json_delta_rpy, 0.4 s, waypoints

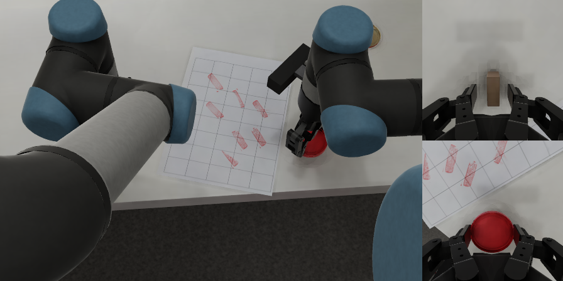R 552 -127 49, 0 1 -100, 71 -71 -1, 58. L 601 230 38, -1 0 -100, 57 -82 0, 44. Camera 67 77 919, 49 -3 -87, -6 -100 0

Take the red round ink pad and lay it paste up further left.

{"right": {"position": {"x": 48.8, "y": 100.7, "z": 64.2}, "rotation": {"roll": 6.2, "pitch": 6.3, "yaw": 0.3}, "grip": 0.57}, "left": {"position": {"x": -6.4, "y": -28.2, "z": 68.2}, "rotation": {"roll": 0.7, "pitch": -16.6, "yaw": -16.3}, "grip": 0.71}}
